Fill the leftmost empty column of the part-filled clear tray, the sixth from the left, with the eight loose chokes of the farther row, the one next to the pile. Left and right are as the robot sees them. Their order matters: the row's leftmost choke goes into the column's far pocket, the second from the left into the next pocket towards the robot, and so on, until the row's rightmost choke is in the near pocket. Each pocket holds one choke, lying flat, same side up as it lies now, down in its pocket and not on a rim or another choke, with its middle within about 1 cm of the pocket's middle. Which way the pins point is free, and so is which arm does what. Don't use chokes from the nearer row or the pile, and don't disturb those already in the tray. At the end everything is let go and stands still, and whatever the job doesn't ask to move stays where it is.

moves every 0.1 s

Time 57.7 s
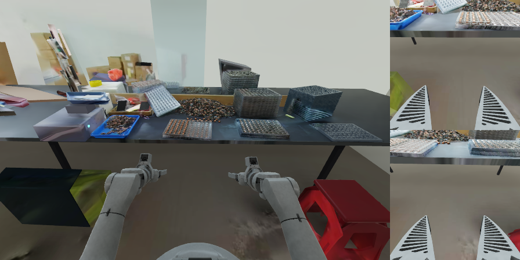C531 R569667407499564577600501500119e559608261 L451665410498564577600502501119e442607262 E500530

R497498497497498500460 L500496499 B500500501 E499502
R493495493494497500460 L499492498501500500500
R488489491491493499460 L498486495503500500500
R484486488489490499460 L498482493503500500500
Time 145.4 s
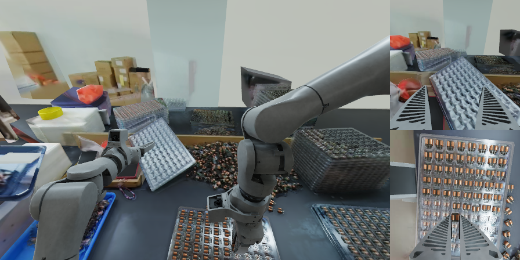C530 R531634308500600499507501600017e598512316 L441599395500534594600500500119e434603242 E500530

R487501485501505500500
R492501491
R494501491500502500500
R494502490499503500500
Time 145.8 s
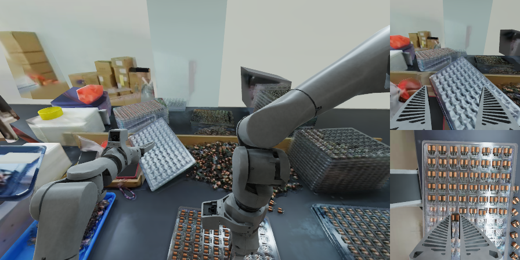C530 R528635304500600500512500599017e593511318 L441599395500534594600500500119e434603242 E500530

R494502491500503500500
R497504495
R499505497
R499505498
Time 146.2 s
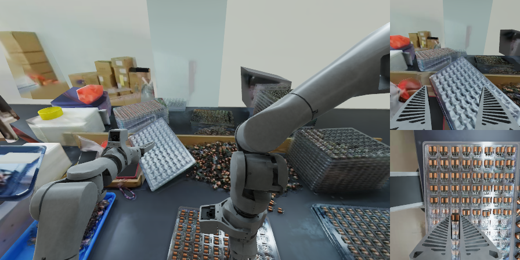C530 R527636302500600500514500599017e592512319 L441599395500534594600500500119e434603242 E500530

R499506499
R499506499
R499505499
R499504500
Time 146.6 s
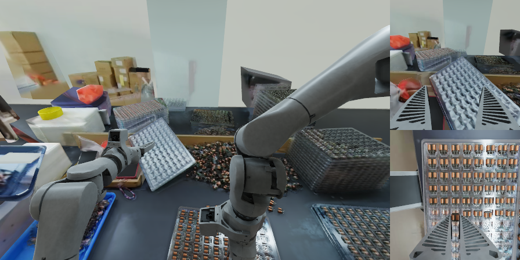C530 R527638302500600500514500599017e592513320 L441599395500534594600500500119e434603242 E500530

R499502500
hold
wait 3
R498501500499500501500
R498502500
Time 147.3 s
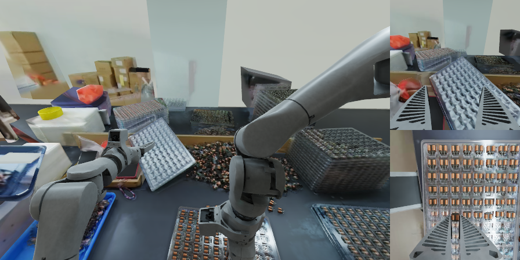C530 R526639302499600499514501599017e592514320 L441599395500534594600500500119e434603242 E500530

R500502500
R500503500
R500504500
R500504499
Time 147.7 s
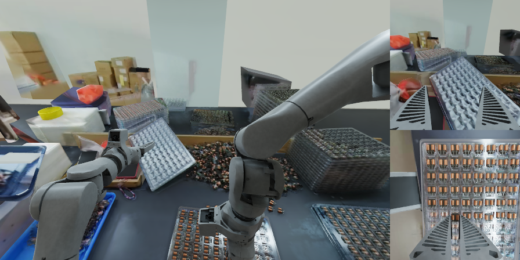C530 R526640302499600499515501599017e592515320 L441599395500534594600500500119e434603242 E500530

R500503499
hold
hold
hold
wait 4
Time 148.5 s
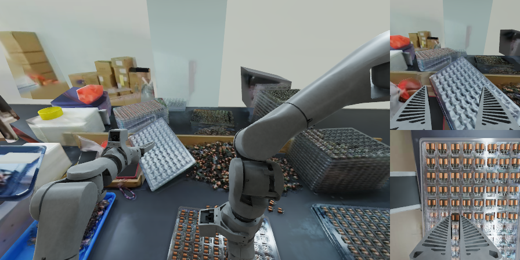C530 R526640302499600499514501599017e592516320 L441599395500534594600500500119e434603242 E500530

R500500500500500500508
R500500500500500500508
R500500500500500500505
hold
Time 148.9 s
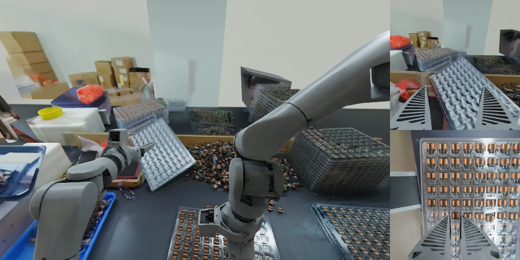C530 R526640302499600499514501599023e592516320 L441599395500534594600500500119e434603242 E500530

hold
hold
R500495500
R500490500
R507489509500499500512
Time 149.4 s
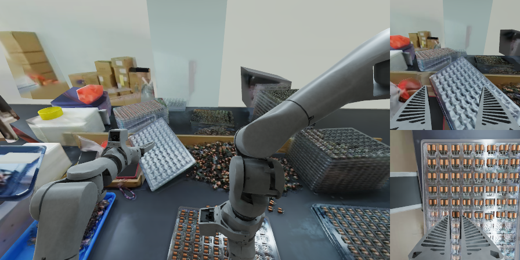C530 R527639302499600499514502599025e593515319 L441599395500534594600500500119e434603242 E500530

R515490518501499500512
R520493526501500500507
R522495529
R520496526501500500500
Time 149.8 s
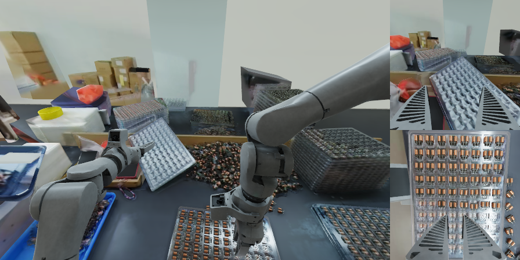C530 R534637311499600499513501599033e601514314 L441599395500534594600500500119e434603242 E500530

R520496525
R522497528500499500500
R524498530e516491486
R515498518e507486492
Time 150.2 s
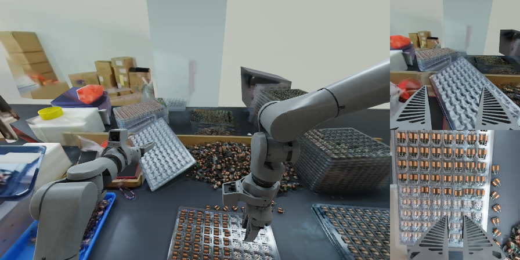C530 R543637321500600498511502599033e608514309 L441599395500534594600500500119e434603242 E500530

R512495521
R519497527
R523498530501500500500
R513498519
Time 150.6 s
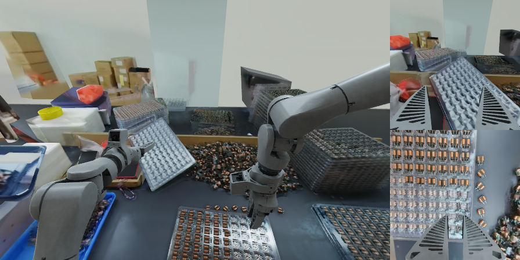C530 R551637330500600499511501599033e612511305 L441599395500534594600500500119e434603242 E500530

R512497519
R519498525500499500500e506490492
R522497531e506490491
R512496522
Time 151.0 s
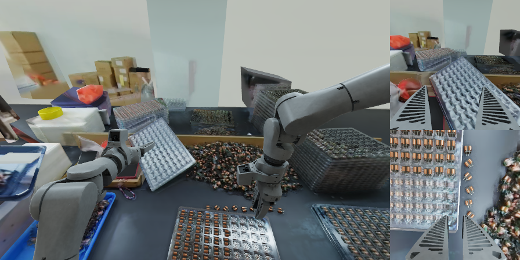C530 R558637339500600499510501600033e614509303 L441599395500534594600500500119e434603242 E500530

R513497520
R519499525500499501500
R522498531
R513497520
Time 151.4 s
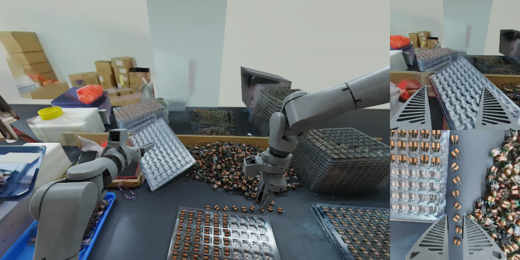C530 R565637347499600498508502600033e616508301 L441599395500534594600500500119e434603242 E500530

R511501518
R514505519
R514506518501499500500
R508504510
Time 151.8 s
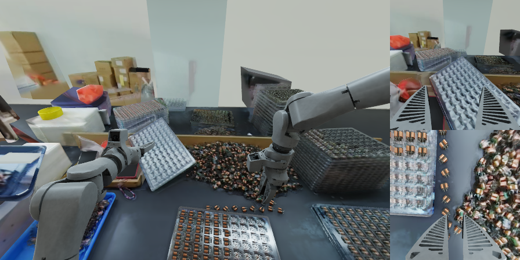C530 R571638354499600500508500600033e616509301 L441599395500534594600500500119e434603242 E500530

R506505507
R506506508
R506507507
R504505504
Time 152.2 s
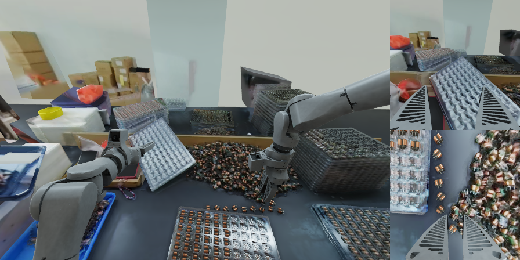C530 R573640357499600500508500600033e616510302 L441599395500534594600500500119e434603242 E500530

R502505501
R500506500
R500506500
R500505501
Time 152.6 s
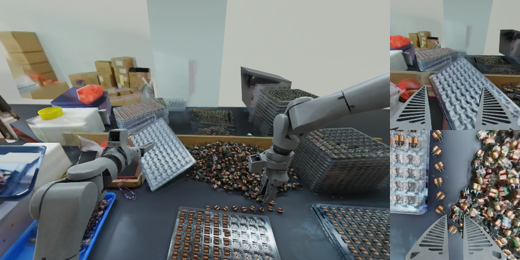C530 R573642357499600499508501600033e616511302 L441599395500534594600500500119e434603242 E500530

R499505502
R499505502
R499503501
R498501502
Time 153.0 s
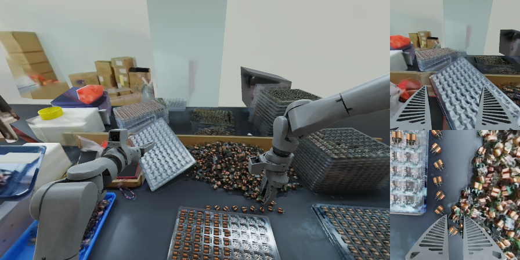C530 R574644357499600499508501600033e615512302 L441599395500534594600500500119e434603242 E500530

R498500502
R498499502
R498499503
R498499503
R499499502
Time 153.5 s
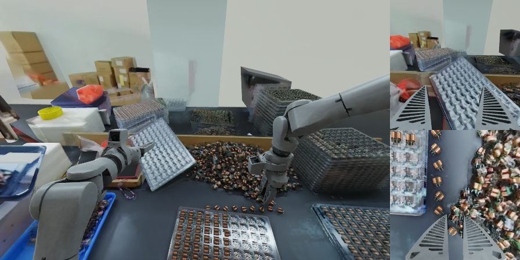C530 R573644357499600499508501600033e615512303 L441599395500534594600500500119e434603242 E500530

hold
hold
R499500501500497500500
R499501501500495500500
R500503499499496500500
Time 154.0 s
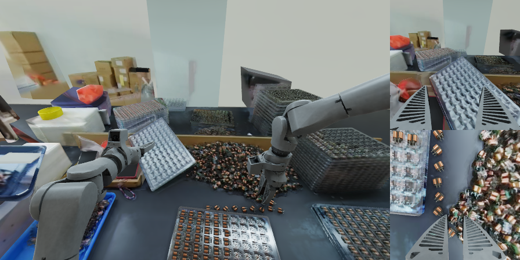C530 R572644358499600500503500600033e615512303 L441599395500534594600500500119e434603242 E500530

R501503499499497499500
R502505498
R502506496
R503506497
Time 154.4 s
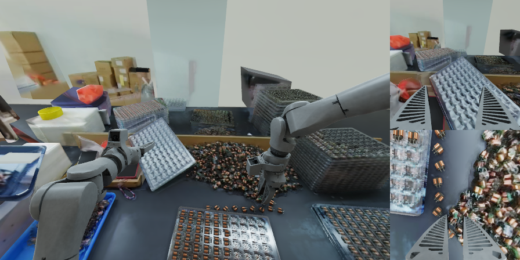C530 R572645358499600499501501600033e614513304 L441599395500534594600500500119e434603242 E500530

R503505498
R502504498
R502503498
R502502498500501500481
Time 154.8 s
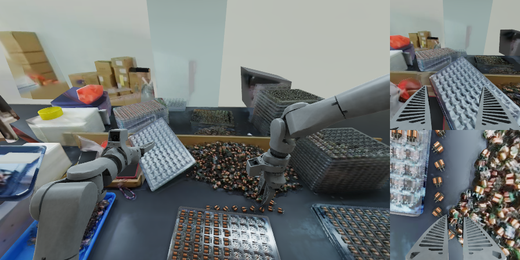C530 R572646358499600500501500600028e614513304 L441599395500534594600500500119e434603242 E500530

R502502499500501500481
R502502497499500500492
R502502497
R501502498
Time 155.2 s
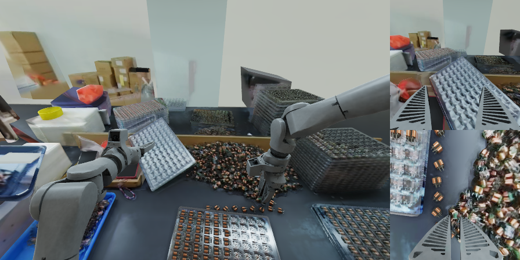C530 R572646358499600500501500600019e614513303 L441599395500534594600500500119e434603242 E500530

R501501498
R502494498500501500506
R502486498
R498478498
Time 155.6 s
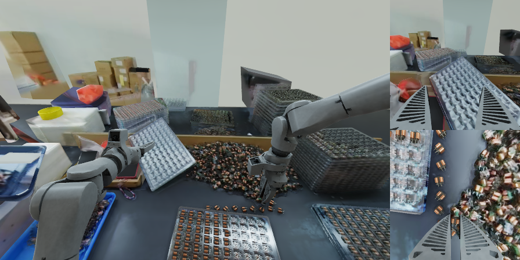C530 R573643357499600499502501600019e615511302 L441599395500534594600500500119e434603242 E500530

R496474496
R491475489
R486478484
R481486479500502500500
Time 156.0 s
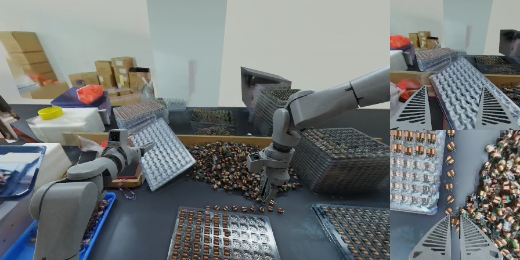C530 R568635351499600498503502600019e616507300 L441599395500534594600500500119e434603242 E500530

R478491477
R484496480e503505499
R483497480501501500500e502508500
R481501474
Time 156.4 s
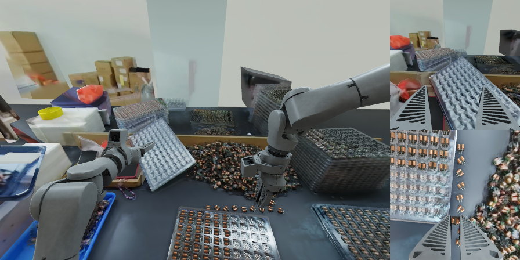C530 R560633342499600500505500600019e616508301 L441599395500534594600500500119e434603242 E500530

R480501471500502500500
R480500472
R480501471499501500500
R481501472
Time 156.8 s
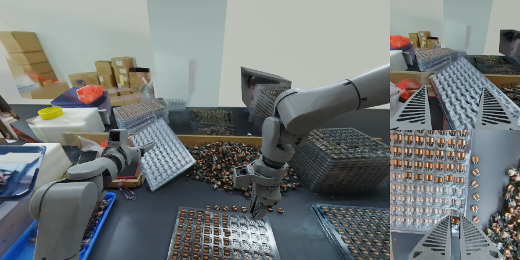C530 R552633331499600499507501600019e614510303 L441599395500534594600500500119e434603242 E500530

R481501472500501499500
R479501471500502499500
R481502471e485495513
R481502472e483489513
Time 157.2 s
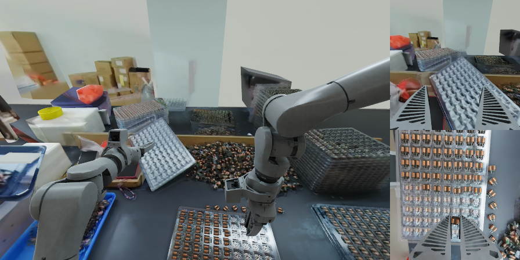C530 R543634319500600499510501599019e609512309 L441599395500534594600500500119e434603242 E500530

R478499476501500500500
R479499476501501500500
R477499475
R476499473500501501500
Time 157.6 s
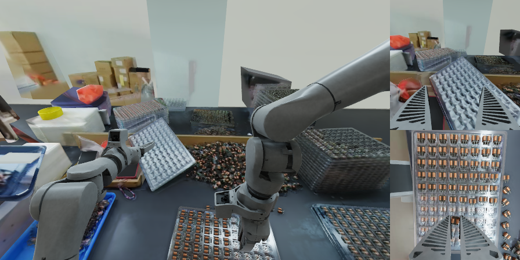C530 R535634309500600499512501599019e601509314 L441599395500534594600500500119e434603242 E500530

R477500475
R479501478
R482502480500500500500
R485502483
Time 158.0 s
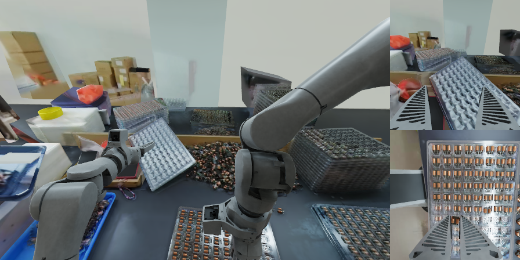C530 R528634300500600499513501599019e592508318 L441599395500534594600500500119e434603242 E500530

R490501489
R492501491
R492501491500501501500
R492502492
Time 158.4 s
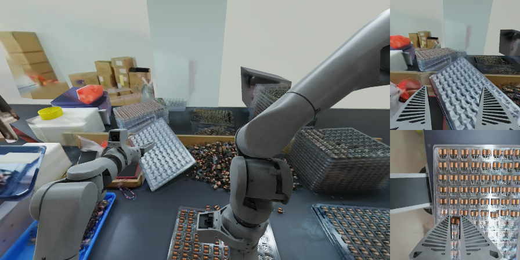C530 R525635296499600499514501599019e588508320 L441599395500534594600500500119e434603242 E500530

R495504496
R497505498
R499505500
R500505501
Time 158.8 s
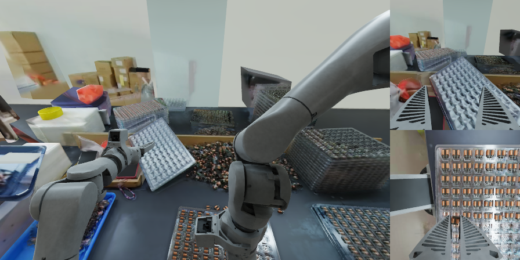C530 R524637295499600499514502599019e587510321 L441599395500534594600500500119e434603242 E500530

R499505502
R499506502
R499504501
R499502501
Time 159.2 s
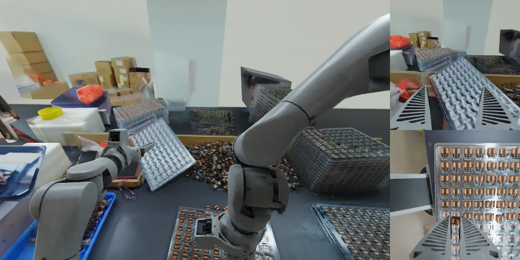C530 R524638295499600499514502599019e587511321 L441599395500534594600500500119e434603242 E500530

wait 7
R499500501
R498501501
R498502500
R498502500
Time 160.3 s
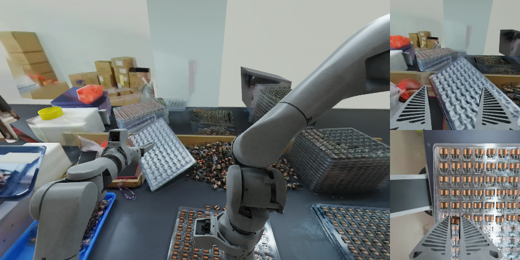C530 R523639295499600499514501599019e586511321 L441599395500534594600500500119e434603242 E500530

R499503501
R500504501
R500503499
R500502500
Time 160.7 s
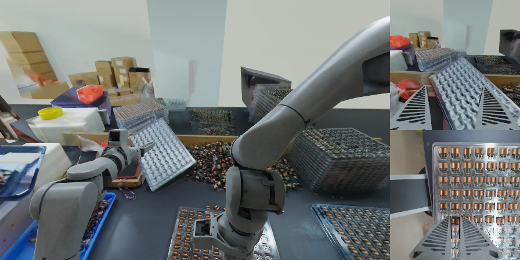C530 R523640296499600499514501599018e586512322 L441599395500534594600500500119e434603242 E500530

hold
hold
hold
hold
R500500500500500500514
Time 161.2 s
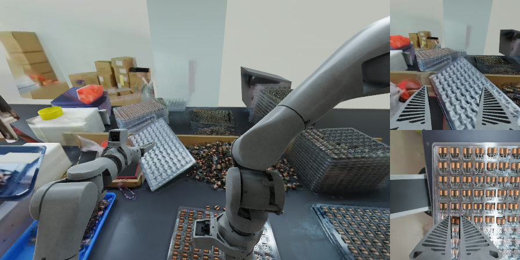C530 R523640296499600499514501599020e586513322 L441599395500534594600500500119e434603242 E500530

R500500500500500500507
hold
hold
hold
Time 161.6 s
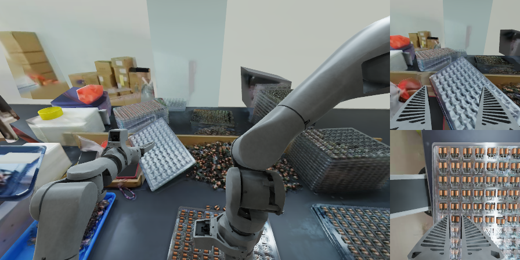C530 R523640296499600499514501599026e586512321 L441599395500534594600500500119e434603242 E500530

hold
R500495500
R500490500
R508489508500502499505
R515491516501504500505
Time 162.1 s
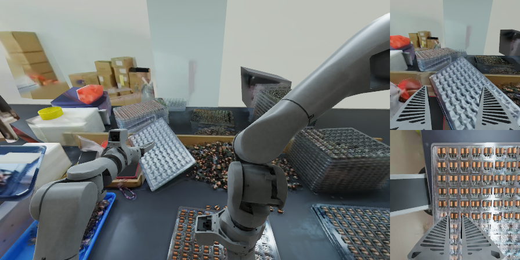C530 R525638298499600499516501599027e589510320 L441599395500534594600500500119e434603242 E500530

R521494524501506500500
R525495526500507500500
R522496524500507500500
R521497524500507500500
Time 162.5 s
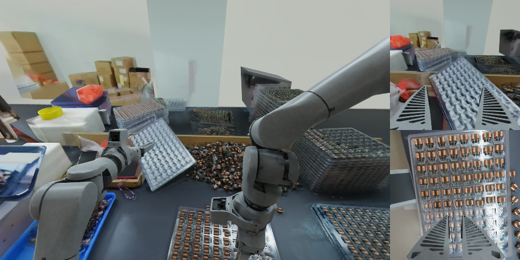C530 R534636307499600499524501597029e600509314 L441599395500534594600500500119e434603242 E500530

R523498526501507500500
R525498528501508500500
R516498517500505500500e516506489
R516498518500505500500e515506489
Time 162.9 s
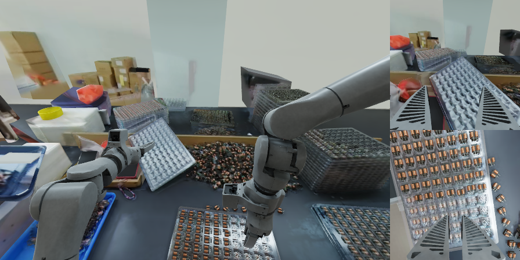C530 R543636316499600500533501595029e609511309 L441599395500534594600500500119e434603242 E500530

R520499522500506500500
R525499526500507500500
R516499516500505500500
R516499517500505500500
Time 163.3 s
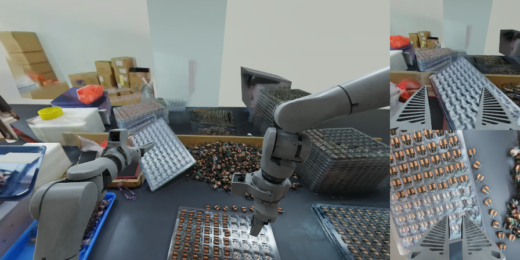C530 R550636324499600499540501592029e614513304 L441599395500534594600500500119e434603242 E500530

R522499522500506500500
R527499527500508500500e509495489
R516499516500505500500e504492494
R513496521502504500500
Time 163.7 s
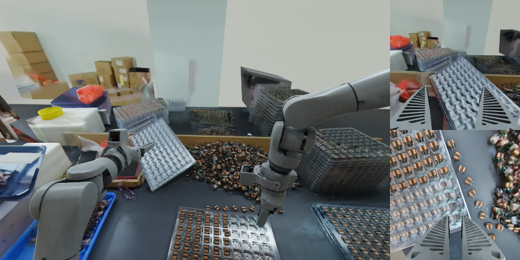C530 R559637332499600499547501588029e617512301 L441599395500534594600500500119e434603242 E500530

R519497524501506500500
R525498528500508500500
R516499517500505500500
R516499517500504500500
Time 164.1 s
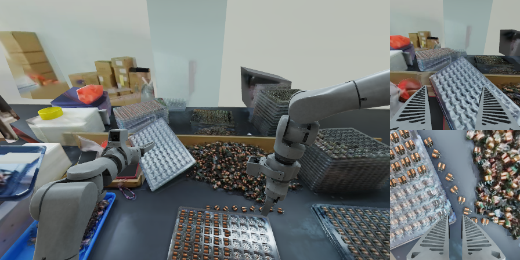C530 R566636340499600500553501585029e618512299 L441599395500534594600500500119e434603242 E500530

R521499522500506500500e501493498
R526499527500508500500e500493499
R513496521501504500500
R512501517501503500500
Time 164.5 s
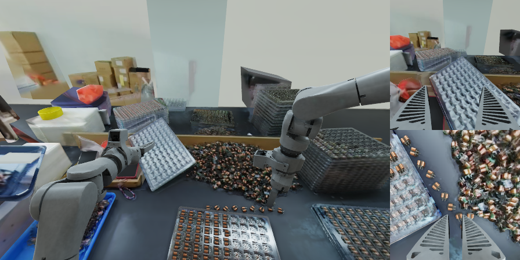C530 R575636348499600499560501580029e618511299 L441599395500534594600500500119e434603242 E500530

R514505517501504500500
R515506517500505500500
R509504510500503501500
R507505507500502500500
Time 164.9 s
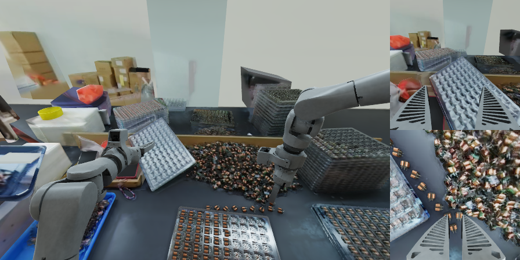C530 R580638354499600500564500577029e618512299 L441599395500534594600500500119e434603242 E500530

R506507506
R505507507500502500500
R503505504
R500505501
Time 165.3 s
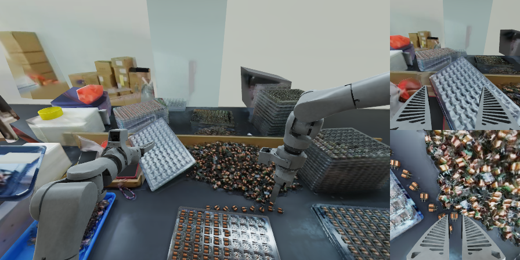C530 R582641356500600500566500575029e617514300 L441599395500534594600500500119e434603242 E500530

R498505500
R499506500
R499505501
R499505501
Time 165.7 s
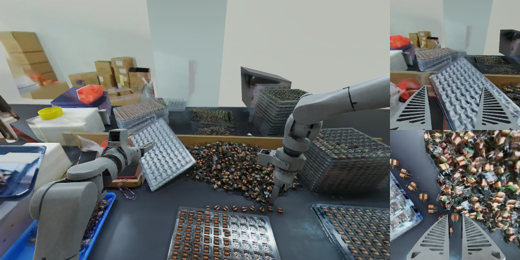C530 R582643356499600500566501575029e617515301 L441599395500534594600500500119e434603242 E500530

R499505501
R499504501
R499502501
hold
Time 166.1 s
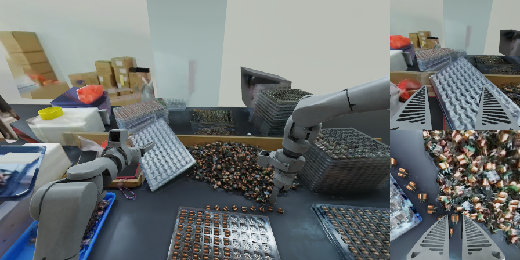C530 R582644356499600500566501575029e617516301 L441599395500534594600500500119e434603242 E500530

hold
R499499502
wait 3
R499500501
R499501501
R499502500
R499503500
R499504500
R499504500
